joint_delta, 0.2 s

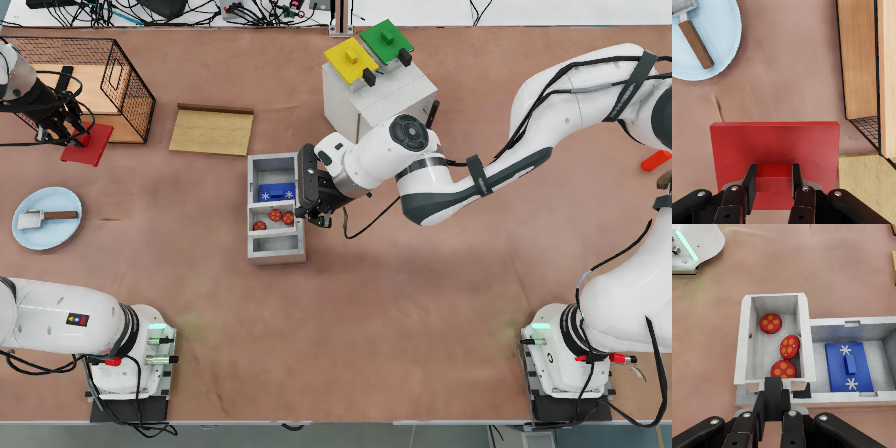R joints -10 52 76 -121 -67 152 10, 251 98 199, -4 55 -83, 100 7 0, 17. L joints -9 -10 24 -138 -2 125 -62, 433 635 220, -4 -12 -99, 98 -19 -2, 32. Camera -90 27 1044, 34 0 -94, 0 -100 0

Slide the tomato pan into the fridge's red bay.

R507539491568534478421483 L471463472471508496548468
